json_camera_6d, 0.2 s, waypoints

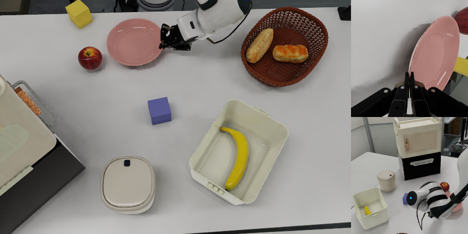R -44 -247 1010, -64 17 75, -74 -38 -55, 4. Camera 858, 2 -42 -91
{"arm": {"position": [-0.044, -0.247, 1.010], "rotation": [-0.192, 0.907, -0.375, -0.741, -0.384, -0.551], "gripper": 0.004}}

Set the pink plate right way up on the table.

{"arm": {"position": [-0.043, -0.235, 1.015], "rotation": [-0.191, 0.890, -0.414, -0.740, -0.408, -0.535], "gripper": 0.000}}
